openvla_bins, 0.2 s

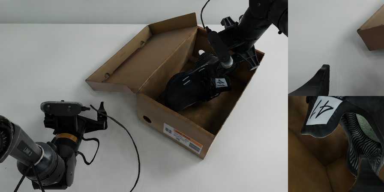R 229 -108 654, -2 31 95, -39 -88 27, 32. L -167 27 648, 2 -55 83, 100 4 0, 100. Camera 581, 2 -61 -79

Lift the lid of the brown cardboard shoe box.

128 123 123 131 127 127 83 128 128 128 128 128 128 255
